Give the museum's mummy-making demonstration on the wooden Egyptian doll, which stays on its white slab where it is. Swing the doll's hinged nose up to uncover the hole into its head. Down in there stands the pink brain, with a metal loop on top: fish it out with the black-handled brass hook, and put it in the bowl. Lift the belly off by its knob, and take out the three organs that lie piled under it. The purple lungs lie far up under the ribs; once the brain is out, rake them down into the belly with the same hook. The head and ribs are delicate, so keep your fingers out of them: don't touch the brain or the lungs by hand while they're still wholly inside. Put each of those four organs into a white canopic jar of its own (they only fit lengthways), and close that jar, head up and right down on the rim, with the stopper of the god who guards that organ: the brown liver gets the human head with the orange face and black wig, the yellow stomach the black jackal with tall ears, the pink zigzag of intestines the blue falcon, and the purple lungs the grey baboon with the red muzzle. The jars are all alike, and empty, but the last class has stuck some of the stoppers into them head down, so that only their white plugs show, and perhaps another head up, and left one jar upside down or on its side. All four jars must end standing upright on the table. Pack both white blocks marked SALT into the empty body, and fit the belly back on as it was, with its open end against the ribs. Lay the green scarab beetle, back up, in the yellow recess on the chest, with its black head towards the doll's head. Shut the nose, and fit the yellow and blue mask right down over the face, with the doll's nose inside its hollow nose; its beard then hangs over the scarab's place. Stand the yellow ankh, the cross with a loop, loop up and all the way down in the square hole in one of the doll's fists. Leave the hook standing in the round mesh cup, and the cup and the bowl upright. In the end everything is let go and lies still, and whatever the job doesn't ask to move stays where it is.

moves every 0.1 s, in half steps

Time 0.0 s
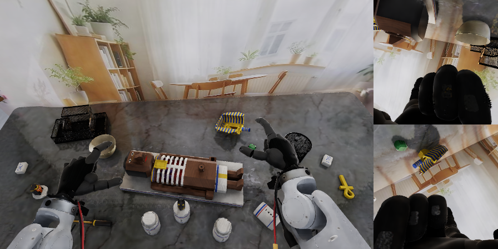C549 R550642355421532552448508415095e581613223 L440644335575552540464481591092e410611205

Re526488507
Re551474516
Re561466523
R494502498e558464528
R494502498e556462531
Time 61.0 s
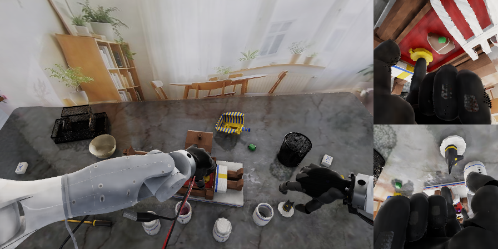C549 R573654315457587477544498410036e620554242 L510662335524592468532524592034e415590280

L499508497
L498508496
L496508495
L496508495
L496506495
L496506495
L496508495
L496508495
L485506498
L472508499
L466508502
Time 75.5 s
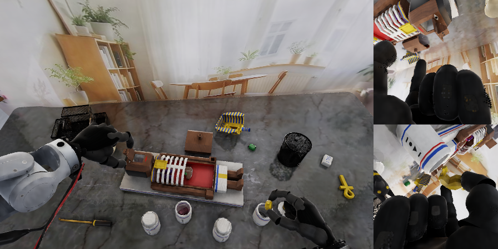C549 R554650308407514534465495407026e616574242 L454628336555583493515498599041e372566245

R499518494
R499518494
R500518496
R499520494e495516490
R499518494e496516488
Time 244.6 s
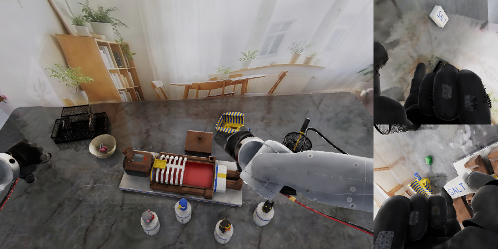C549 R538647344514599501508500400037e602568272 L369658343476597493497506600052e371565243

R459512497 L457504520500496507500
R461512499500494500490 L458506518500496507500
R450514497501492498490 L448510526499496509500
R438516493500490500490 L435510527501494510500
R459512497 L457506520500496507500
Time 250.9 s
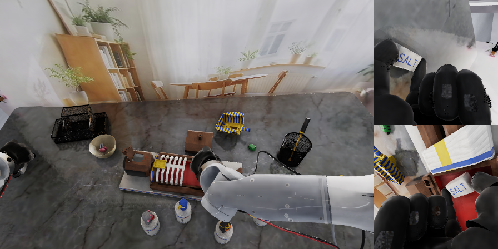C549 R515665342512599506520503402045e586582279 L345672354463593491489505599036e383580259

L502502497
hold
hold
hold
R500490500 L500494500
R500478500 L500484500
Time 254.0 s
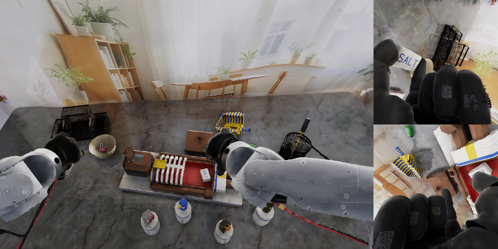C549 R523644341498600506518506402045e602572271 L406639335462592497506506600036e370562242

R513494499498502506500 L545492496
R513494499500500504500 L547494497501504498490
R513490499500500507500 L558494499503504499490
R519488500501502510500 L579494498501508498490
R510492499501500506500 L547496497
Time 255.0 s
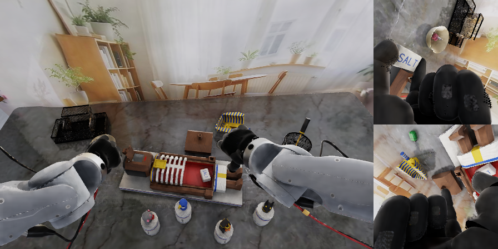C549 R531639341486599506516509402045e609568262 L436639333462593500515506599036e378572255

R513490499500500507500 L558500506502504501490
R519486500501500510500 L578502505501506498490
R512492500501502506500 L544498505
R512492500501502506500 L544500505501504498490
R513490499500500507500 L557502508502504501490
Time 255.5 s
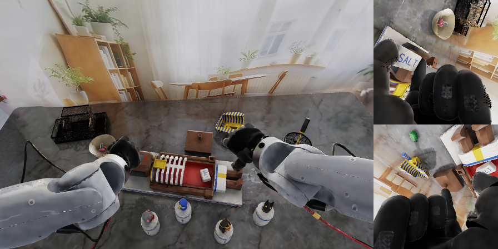C549 R534637341480598507515510402045e612566258 L450640333462593502519506598036e385579262

R522488500499502509500 L574502507502506501490
R520488499501502510500 L572506510500506500490
R519488500502500508500 L572508513501506498490
R520488499499500509500 L570508514503506499490
R512492500 L541504510
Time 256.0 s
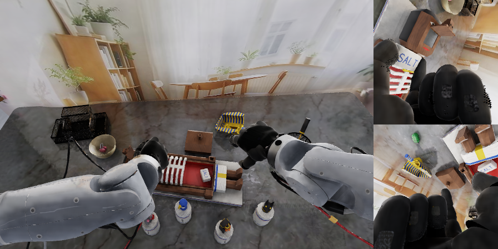C549 R538634341472596507514511402045e615564253 L468643334462593504524506597036e397586271

R513492501501502506500 L539506513
R514490500500502507500 L555510518502502501490
R522488500500502507500 L572514517501506498490
R512492500 L539508513e531502522
R512494500501500506500 L538508515502504501490e532500520
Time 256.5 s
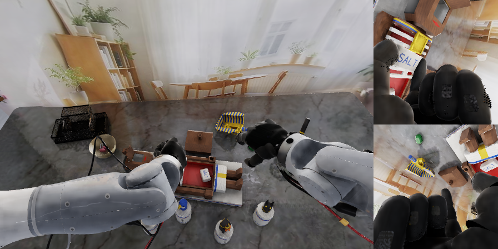C549 R542631340467594508512512402045e617562249 L480646337463593505527506596036e407589276

R513490499501500510500 L553510522
R521490501500502507500 L564512519501506498490
R516494501 L540506516
R512494500500502504500 L530506512
R509492501500500507500 L532506513502502501490
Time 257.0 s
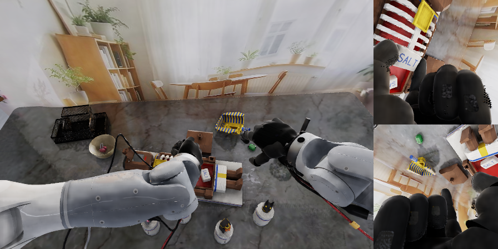C549 R544630340463592508511513401045e618560246 L490649340463593506530506595036e416591280

R511494502 L531504510
R511496502 L523504512
R506496502501502503500 L520502510
R504496500 L515500510501502498490
R504498500 L513500509
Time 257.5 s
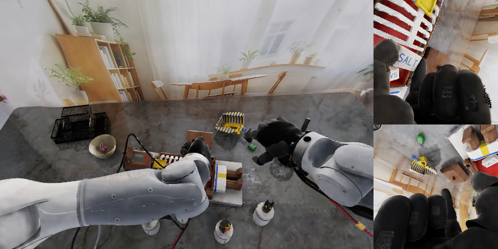C549 R546629340461592508511514401045e619559245 L497651341463593507532506595036e422592281

R504496500501500503500 L512500508
R503496499 L515500507
R504498500501500503500 L515500507
L506498506
L501498506
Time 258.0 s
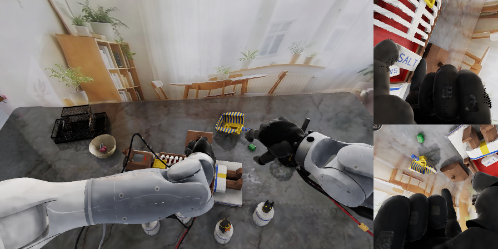C549 R547628340459591509511514402045e619559244 L500652342463593507532506595036e425592282

L500498504
L500496504
L501496503
L501496503
L501496503
L501496503
L499498502
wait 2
L500510504512500500490
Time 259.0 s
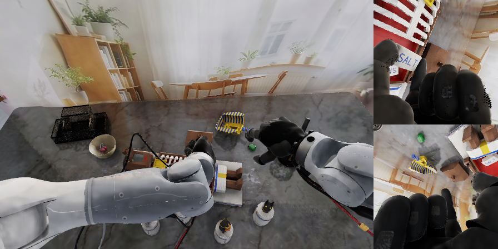C549 R547628340459591509511514402045e619559244 L500651343464593510532503595036e425593282

L497522508523498498490
L498542496511500498490
L498546492
L499530497
L499526497
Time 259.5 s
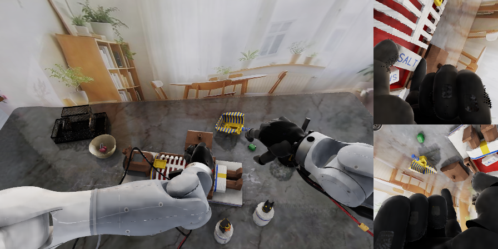C549 R547628340459591509511514402045e619559244 L500658344465592516531495595036e426596279

L501522498
L499522497
L499518497
L499518497
L501514498
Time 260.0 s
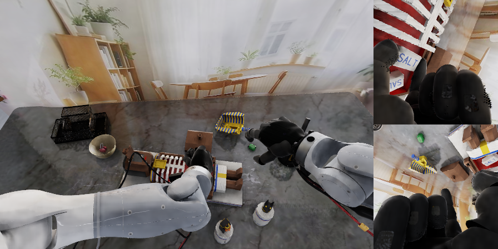C549 R547628340459591509511514402045e619559244 L500662344465592516531495595036e427597278

L502514497
L499514497
L499510497499500502515
L499506497499500502515
L502504497500500500513
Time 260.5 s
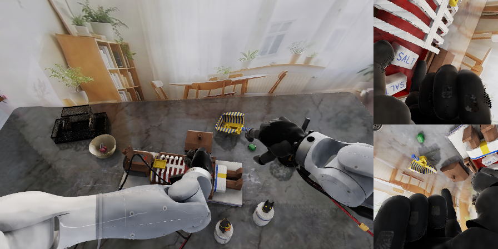C549 R547628340459591509511514402045e619559244 L500664344465592516531495595045e427597278

hold
L499504497
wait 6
R483512520497504505500 L500472500
R462524540495508508500 L500442500
R469520530497504505500 L504450505
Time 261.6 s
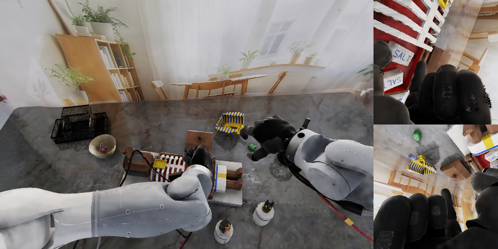C549 R543631345456589508507512401045e617562249 L500658343464592516531496595046e426596279

R467520529497504505500 L501448506
R461528542497506508500 L496436502
R467520529498502506500 L501446506
R475516524498504503496 L485454509498502492500
R473518530497506505500 L462452511496502488500
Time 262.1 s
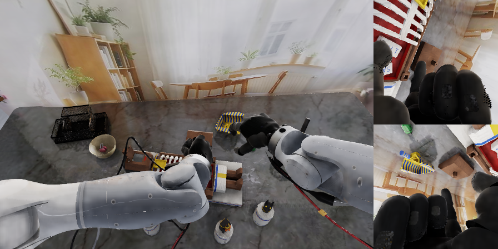C549 R536636352452587508502510401045e612568258 L497647343467593514532497595046e420592281

R465520532496504507500 L451436521497498486500
R467522533498504506500 L452440519495500485500
R467522533498506506500 L449444520496500483500
R465524532496506507500 L444448521496500483500
R467522533496506507500 L439462521495500482500
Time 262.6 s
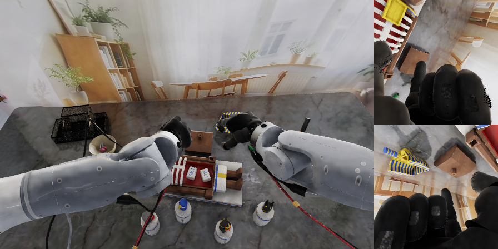C549 R528641361447584508497507400044e604575266 L484635348481598508532498595046e403585277

R466520535498506506500 L432472525494500480500
R467520533498504506500 L428482523494500480500
R467522533496504507500 L426490524493498481495
R468522534496506507500 L427496522493498481495
R467522533498506506500 L423498524493498481500
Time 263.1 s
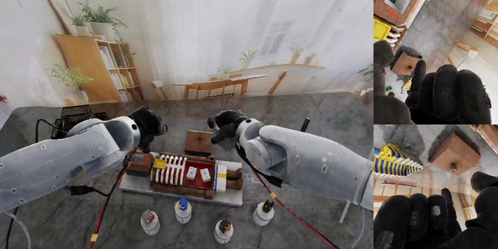C549 R521646369443582508492505400044e596580272 L469632352498600502533499594044e390580268

R465522532498506506495 L421504523493500481500
R465522532496506507495 L423510524493498481500
R468520532496504507500 L428512523494498484500
R480512520 L453508515496498491500
R485510516499502502500 L461508513495498492500
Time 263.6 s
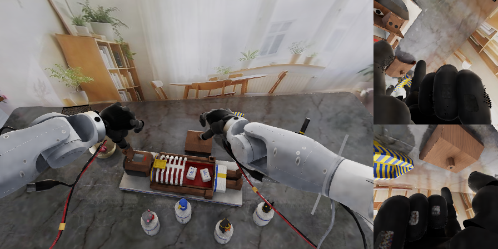C549 R513651376439579509488502401039e585585278 L452635357514599495533500594044e382576261

R485510516500504504500 L467510510495500490500
R483510515 L461508513498498492500
R485510512 L470508509499500494500
R489506510499502502500 L479506508498500496500
R490504508 L481504507498498496500
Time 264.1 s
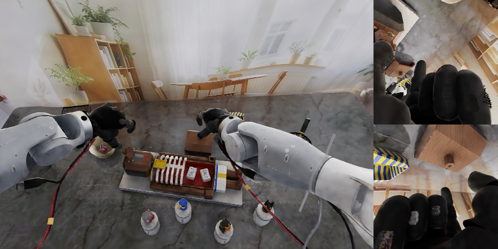C549 R510653380438577510485501401039e581586280 L446637359520598492533500594044e381576259

R490504508 L482502505499498494500
R491504506 L482504505
R491502506499500502500 L484504506498500496500
R493502507 L487502506
R494500506 L492500505
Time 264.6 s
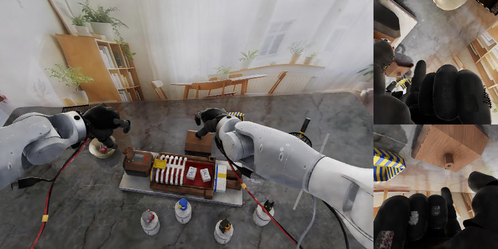C549 R509654381437577509485500401039e578587280 L442638360524597491533501594044e381576259

R496498502 L498498503
R496496502 L499496502
R496496502
R497496501
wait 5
R500516500
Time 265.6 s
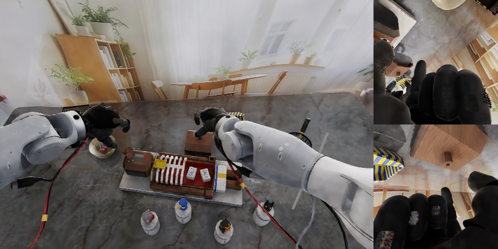C549 R508654381437577510485500401038e577587281 L442638360524597491533500594044e381576259

R500530500
R498528496
R498526496
R497526498
R499528494
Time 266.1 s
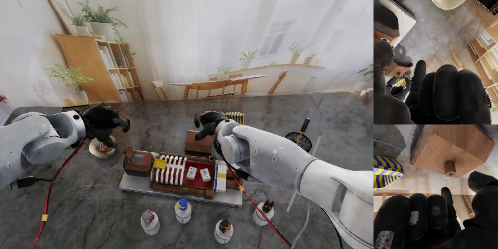C549 R508659382437577510485500401038e574589281 L442638360524597491533500594044e381576259

R499524494
R499520497
R498518496
R498518496
R498518496
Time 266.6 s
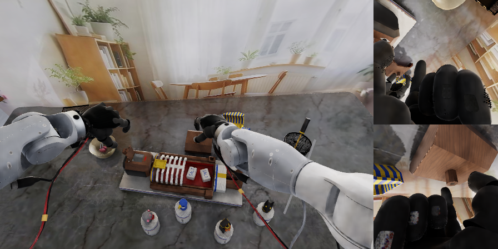C549 R508663382437577510485500401038e572591281 L442638360524597491533500594044e381576259

R499514494500500500462
R499508494500500500462
R498506496498500499492
R499508494498500499492
R499506494498500499492
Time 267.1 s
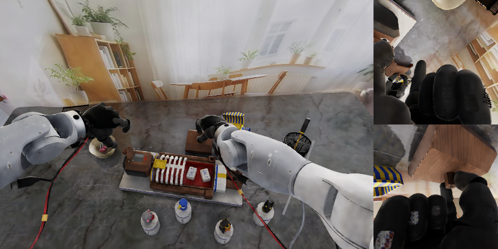C549 R508663382437577511484501401012e571591281 L442638360524597491533500594044e381576259

R499506494
R499506494
R500506496
R499506497
R499506497
R500506496
R500506496
R500506496
R500496496
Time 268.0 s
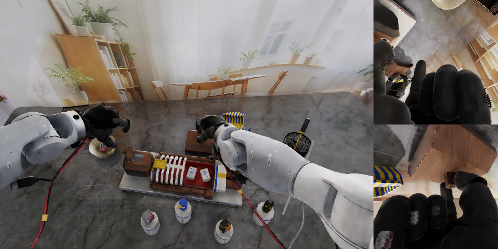C549 R508664382437577510484500401012e572591281 L442638360524597491533500594044e381576259

R500488496
R500450500
R500414504
R496394491
R497396467
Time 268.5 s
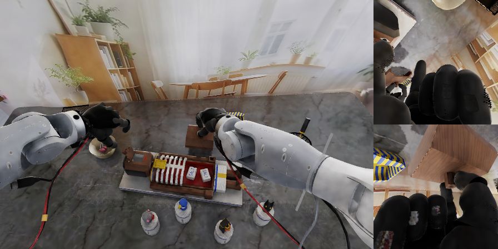C549 R509650378438578509484499401012e581586279 L442638360524597491533500594044e381576259

R497426446
R496450440
R497466434
R499478457
R499492454
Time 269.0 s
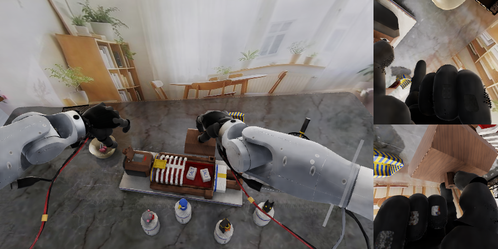C549 R508641364437577510484500401012e593583273 L442638360524597491533500594044e381576259

R500500441
R498504430
R498500451
R499504464
R501508469
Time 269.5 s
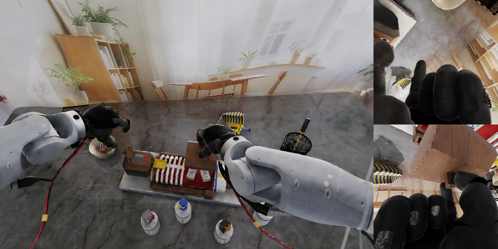C549 R508643351437577510484500401012e598584267 L442638360524597491533500594044e381576259

R501512469502502501492
R500508474
R500506481
R500504486
R502502489
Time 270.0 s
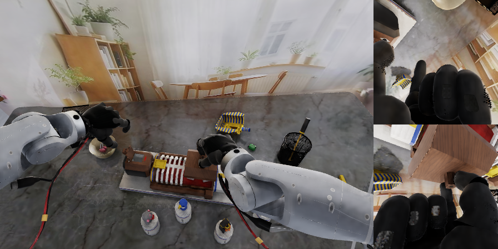C549 R508645345437577510484500401012e599585264 L442638360524597491533500594044e381576259

R502500489
R502500489
R500502488
R499500494
hold
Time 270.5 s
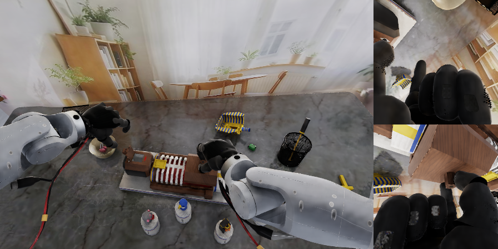C549 R508647342437577510484499401012e600586263 L442638360524597491533500594044e381576259

R501494506
R501494506
R501494506
R501494503
R501496503
R501496503
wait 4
R497514501
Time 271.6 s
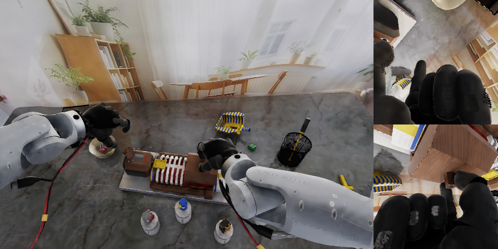C549 R508646343437577511484501401012e599586263 L442638360524597491533500594044e381576259

R494526501
R494532498
R493528496496498500492
R494522494
R493518496
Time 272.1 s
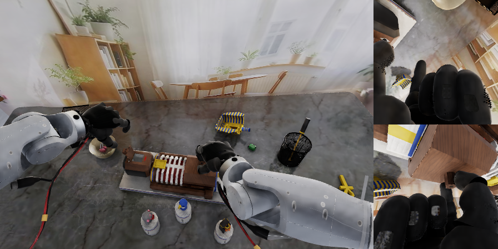C549 R507651343437577510484500401012e597588264 L442638360524597491533500594044e381576259

R493516496
R493518496
R496520495
R498516496
R499510494500500500528
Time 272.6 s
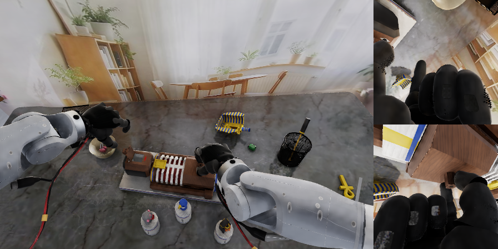C549 R506654343437577510484500401014e596589264 L442638360524597491533500594044e381576259

R500508496498500499528
R499508494498500499516
R498506496
R498504496
R499504497
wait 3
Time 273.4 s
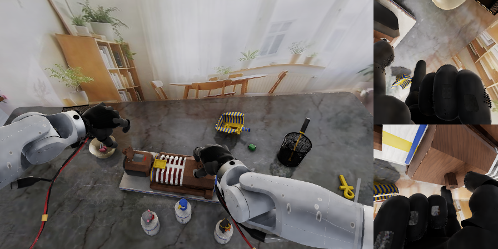C549 R506655343437577510484500401033e596589264 L442638360524597491533500594044e381576259

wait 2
R500498500506500499500
R499496497511500498500
R498498496507500500466
R496502495502500501466
R500500500500500500492
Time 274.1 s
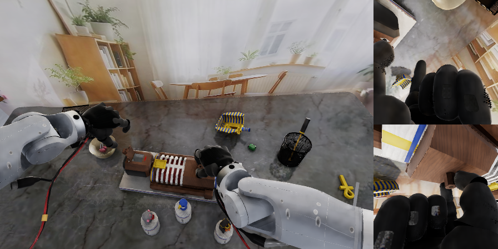C549 R506654342437577514484505401011e596590263 L442638360524597491533500594044e381576259

R500500500500500500492
R500500500500500500492
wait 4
R500488500
R500478500
R501468503
R500466504
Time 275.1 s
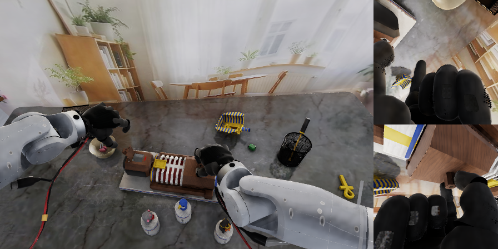C549 R506651342438577513484504401011e597589263 L442638360524597491533500594044e381576259

R506466506496500502492
R510468506491500504492
R509476508
R503484507
R499494502
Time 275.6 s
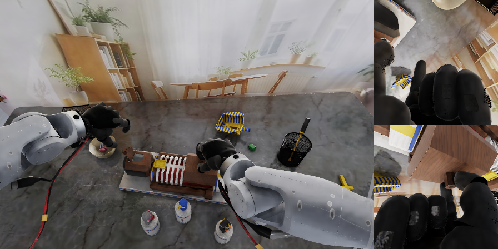C549 R507647342437577510484500401011e599586263 L442638360524597491533500594044e381576259

R501496503
R501496503
R501496503
R501496503
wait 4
R499514502
